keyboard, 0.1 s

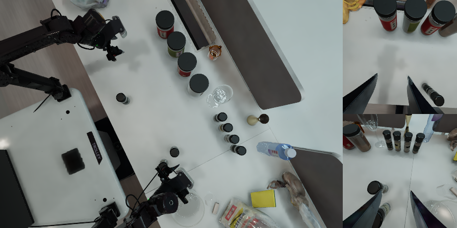R 38 785 -164, 56 69 47, 64 1 -77, 48. L -220 753 351, 44 87 22, 45 0 -89, 60. Camera 948, 0 100 9, 100 0 0

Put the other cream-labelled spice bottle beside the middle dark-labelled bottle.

R> a24 f2 s7 q1
